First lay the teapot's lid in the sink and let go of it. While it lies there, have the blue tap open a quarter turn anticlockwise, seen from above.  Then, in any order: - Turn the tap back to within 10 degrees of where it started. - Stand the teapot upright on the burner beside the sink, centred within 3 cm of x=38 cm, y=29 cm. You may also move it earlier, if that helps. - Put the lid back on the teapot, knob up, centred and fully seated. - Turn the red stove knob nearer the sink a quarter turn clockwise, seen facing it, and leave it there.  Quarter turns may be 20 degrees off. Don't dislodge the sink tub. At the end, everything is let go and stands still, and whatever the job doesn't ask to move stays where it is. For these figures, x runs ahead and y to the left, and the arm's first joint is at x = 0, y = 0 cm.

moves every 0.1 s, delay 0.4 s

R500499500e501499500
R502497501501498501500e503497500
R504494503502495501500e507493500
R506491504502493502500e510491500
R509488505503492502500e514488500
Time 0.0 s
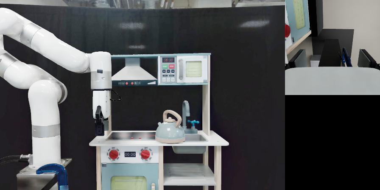C503 R463548468500600499502501600089e361453470

R511486507504490502500e518486500
R513484508504488503500e521484500
R516483509505486503500e525482500
R519481511507485503500e528482500
R521481511508484503500e531482500
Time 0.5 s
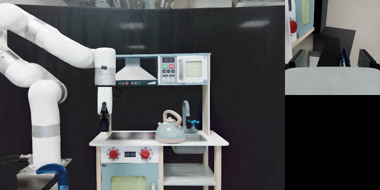C503 R466544471496600504489496599089e366449470

R524480512508482502500e534483500
R526481513509482501500e536484500
R529481514510481501500e539486499
R530482514511480501500e542487499
R533484515512479500500e544490499
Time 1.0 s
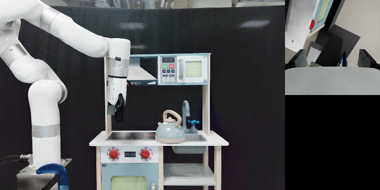C503 R475534477488598514460482590089e380440470

R534485515512479499500e545492499
R535487515513480498500e545495499
R536489515514480497500e546498499
R536491514515480496500e546501498
R536493514515480495500e546504498
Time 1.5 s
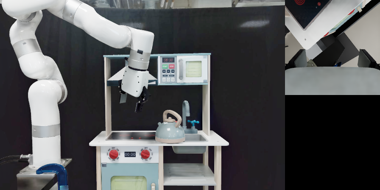C503 R489525485479594528428466561089e401434469

R535496514514481495500e545507498
R534498514515481495500e544509498
R533499513515482494500e542512498
R531501512514484493500e539513498
R529502511514484493500e536515498
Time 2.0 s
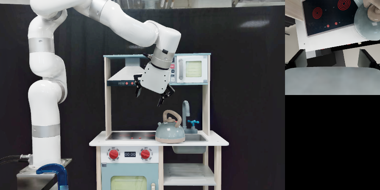C503 R507520494471585544409461516089e424434468

R526503510514485493500e534516498
R524504509513487493500e530516499
R521505508511489494500e527516499
R519505507510490494500e524515499
R516505506510491495500e520514498
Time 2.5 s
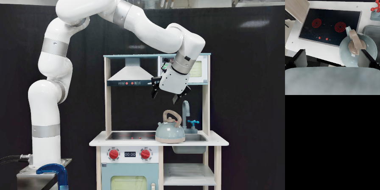C503 R522519501465576555406473477089e443439467

R513505504508493496500e517513499
R510504503506495496500e512510499
R507503502504496497500e508507499
R504502501502498499500e505504500
R502501500e502502500
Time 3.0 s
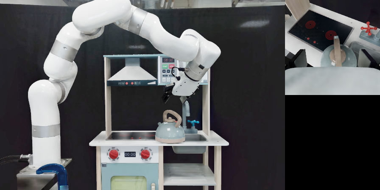C503 R532521506460567563413494451089e457448466

hold
hold
hold
hold
R496512509e498498503
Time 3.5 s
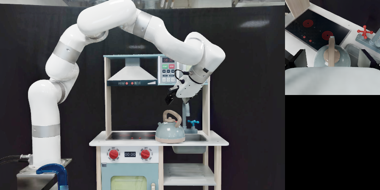C503 R535522506459565565415500447089e460450467

R486533525501501500500e493494509
R479537529501501501500e492493511
R483520514e495496506
R495504501
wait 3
R500500500500500500460
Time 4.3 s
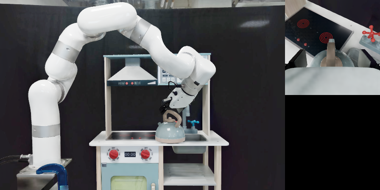C503 R530533515460564566415500448089e458449469

R500500500500500500460
R500500500500500500460
R500500500500500500460
R500500500500500500460
R500500500500500500466
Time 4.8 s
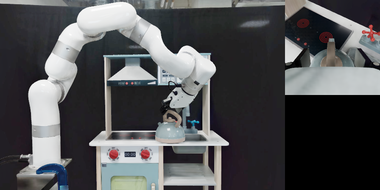C503 R530533515460564566414500448079e458449469

R500500500500500500482
R500500500500500500487
R500500500500500500487
R500500500500500500487
R500498500
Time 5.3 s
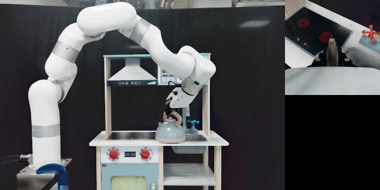C503 R530533515460564566414500448014e458449469

R500496500
R500491500
R501486500
R501490500
R501497500
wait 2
R486501514499493500490e498498507
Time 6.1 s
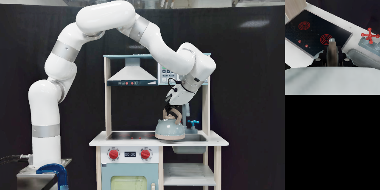C503 R530529515460564566414500448014e457448470

R455504545499478500490e493496520
R430505565500467500490e488494530
R439504551501473501490e489495524
R473501520500490501490e494497510
R497500500
R501500498
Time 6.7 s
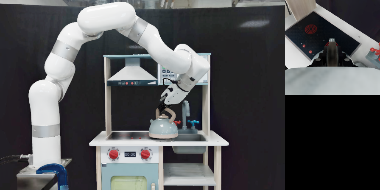C503 R518530526448565555427500431014e456447474

hold
hold
hold
R500502500
R500503500
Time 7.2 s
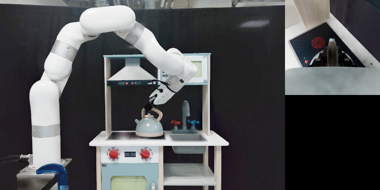C503 R507531535439564546440499420014e453446479

R499503500
hold
R500502500
R500502500
R500502500
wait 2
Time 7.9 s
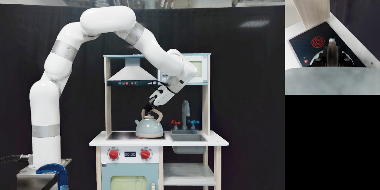C503 R507532535439565546439499420014e454446479

R500501500500499500540
R500501500500499500540
R500500501500500500532
R500500501500500500513
hold
hold
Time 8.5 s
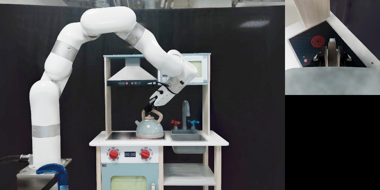C503 R507533535439565546440500420030e454447479

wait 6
R499497500500503499500e495496498
R499490499499509498500e483488494
R496482497498516497500e468480489
R494477493497523497500e453475484
R490476489497527498500e442475482
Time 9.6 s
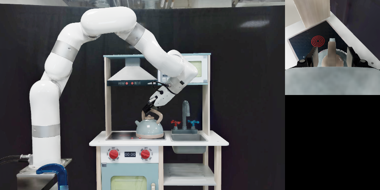C503 R507533535439565546439500421052e452446479

R487480486498529498500e436479483
R484485483498528498500e435486485
R484491482499525500500e440492488
R487496484500520500500e453497491
R490500489499512500500e470500494
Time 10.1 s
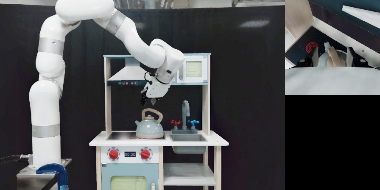C503 R506523533465570563413500452052e433436473

R494500496500504500500e488500498
hold
hold
hold
hold
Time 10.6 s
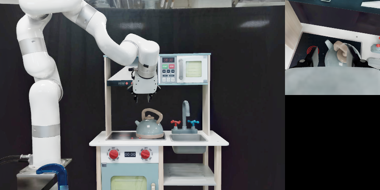C503 R501519526490571569401500485052e410433468

R500501499499501501500e500500500
R500506498497503502500e501500500
R501511498494505503500e501500500
R500516498492507505500e502500500
R500519498490508505500e503500500
R501522498488510505500e503500500
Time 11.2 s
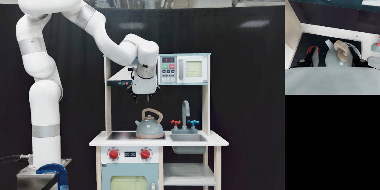C503 R501520525491572569401499488052e409433468

R502522498488512504500e503500500
R501522499488513503500e503500500
R502520500489513502500e503500500
R503518501490513501500e504500501
R503515502491513500500e503500501
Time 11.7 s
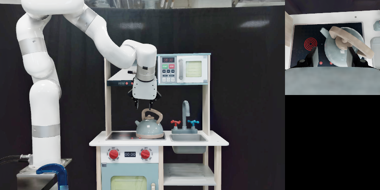C503 R502529523496583556401490507052e410433468

R503513505493512498500e503500501
R503510506494511497500e503500501
R501508507496509498500e503500501
R502505508498508498500e503500501
R501504507498507498500e502500501
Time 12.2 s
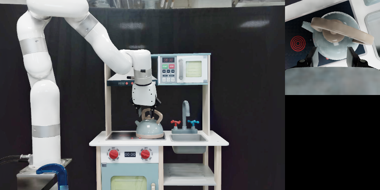C503 R505538523507592539407492536052e411433468

R500503505499504498500e501500501
R500502503499502498500e501500500
R500501502e501500500
hold
hold
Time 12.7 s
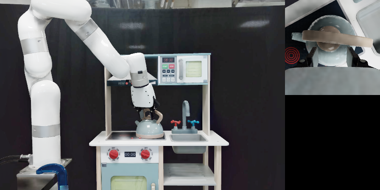C503 R507541527517594531414499551052e412433469

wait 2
R501502501
R501503501
R501503502
R501502502500499500500
R501502502
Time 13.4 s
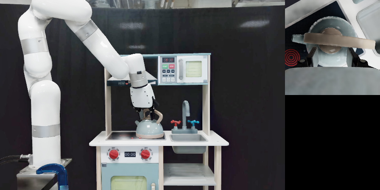C503 R506541528519594530415501552052e412433469

R502501502
R502500502
R501500503
R501500503
R501500502
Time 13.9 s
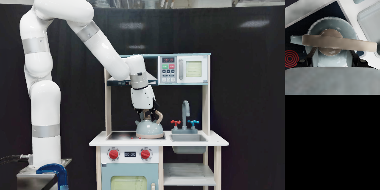C503 R507543529519594530414501552052e414433470

R501500503
R501500503
R501500502
R501500502
R501500503
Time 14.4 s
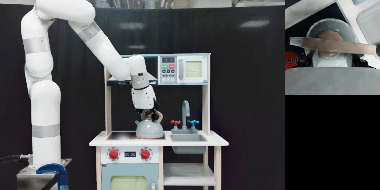C503 R508543529519594530415501552052e415433470

R500499503500500500483
R499499502500499500483
R499500501500499500488
R499500500500500500494
R499500500500500500494
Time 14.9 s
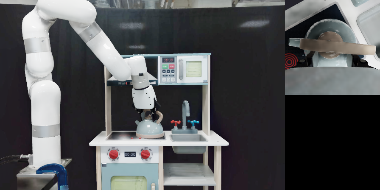C503 R508543530519594530415501552050e416433471

R499500500500500500494
R500498501502501499504
R501495502504502498500
R499494499503502499500
R498493497502502499500
R497492493501499499500
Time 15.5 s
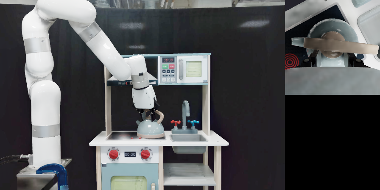C503 R508543531519594530414501552043e416433471

R495492490500496500500
R494489483499496501500
R492486479497496501500
R495473475497497501500
R497462473498496501500
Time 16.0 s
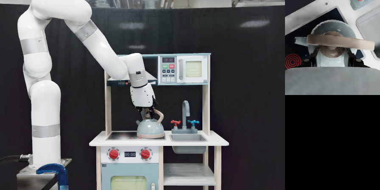C503 R507539529521592534415500552043e411433468

R503472484
R504489497
hold
hold
R505501501500501500500e504499502
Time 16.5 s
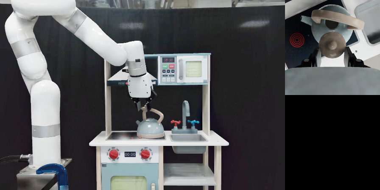C503 R503528518515594531411500545043e401434462

R519501502499502500500e517497509
R536503503498504500500e533496518
R552507504498506500500e547497524
R560514505498506501500e558502526
R563520504498506501500e563508524
R561525503499506501500e561513521
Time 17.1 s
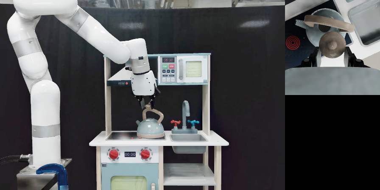C503 R509527518517594530412500548043e406434464

R554528502499506502500e555517517
R542525500499505501500e543517512
R525516500e525511506
R509506500e510505502
R503500500
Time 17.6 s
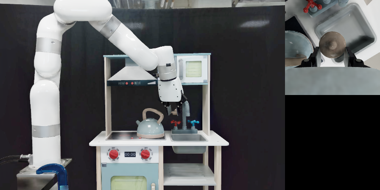C503 R537535519519595526417501556043e432436475

hold
hold
hold
hold
R502509503501500501500e506503503
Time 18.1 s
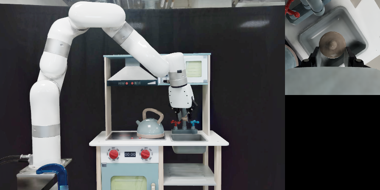C503 R549542519519595524420501560043e444441479

R507531510e520512511
R511557514501500501500e533523520
R509573512e538530526
R506571505498500501500e532531525
R503548500497501500500e520522517
R500520499e508509507
R501503499
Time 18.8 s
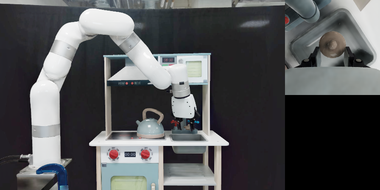C503 R553558524519594527420499560043e452446483

hold
hold
hold
hold
R500501500
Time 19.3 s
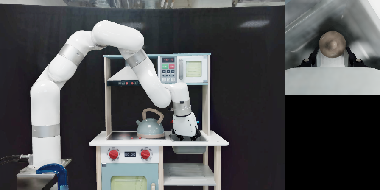C503 R554574524519595524420500560043e460454490

R500502500
R500503500
R500503500
R500503500
R500502501
R499502501
R500502501
R499503500
R499502500
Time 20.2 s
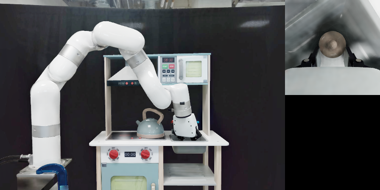C503 R554575524519595524420501560043e461455490

R500500500500500501516
R500500500500500501516
R500500500500500500512
hold
hold
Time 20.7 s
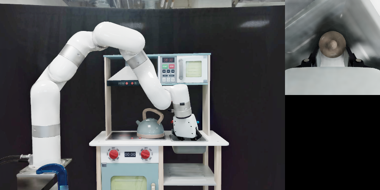C503 R554576524519595524420500560044e461455490

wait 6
R500489500
R500478500
R503461498500500499460
R504451494500500499460
R507452488500500499471
